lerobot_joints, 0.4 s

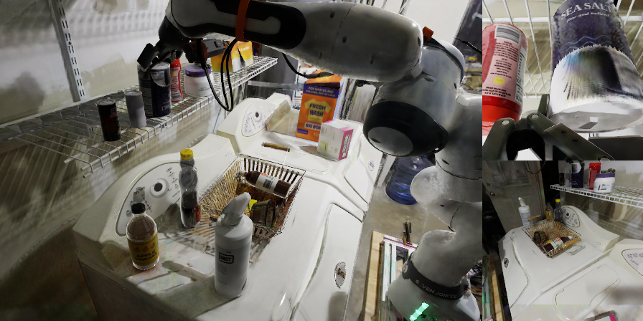R joints -132 -34 113 -71 40 125 -14, 810 35 425, 65 0 -76, 0 100 0, 86. Camera 270 648 634, 34 -78 -52, -91 -42 5
{"j1.pos": -132.1, "j2.pos": -34.2, "j3.pos": 113.0, "j4.pos": -70.6, "j5.pos": 39.9, "j6.pos": 124.6, "j7.pos": -14.3, "grip.pos": 98}

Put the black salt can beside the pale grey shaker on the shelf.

{"j1.pos": -132.1, "j2.pos": -33.9, "j3.pos": 112.9, "j4.pos": -70.3, "j5.pos": 39.7, "j6.pos": 124.3, "j7.pos": -14.1, "grip.pos": 100}
